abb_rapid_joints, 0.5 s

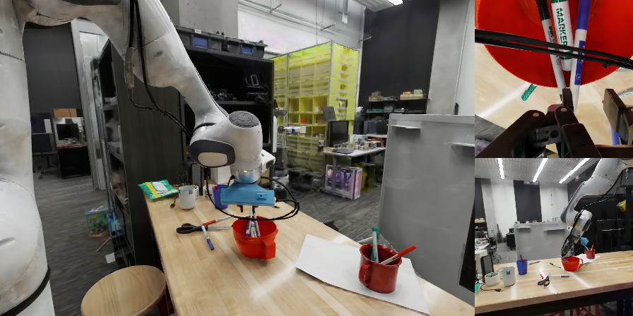R joints -13 4 8 -140 59 162 -86, 558 -51 122, 44 22 -87, -44 90 1, 34. Camera -44 -406 432, 82 54 -20, 54 -84 -1
MoveAbsJ [-13.3,3.9,8.2,-139.8,58.7,162.0,-85.6], vmax, fine, tool0;
g_MoveTo 34.2;

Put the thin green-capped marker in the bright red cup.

MoveAbsJ [-11.6,6.4,5.2,-130.1,17.8,153.6,-40.3], vmax, fine, tool0;
g_MoveTo 33.7;
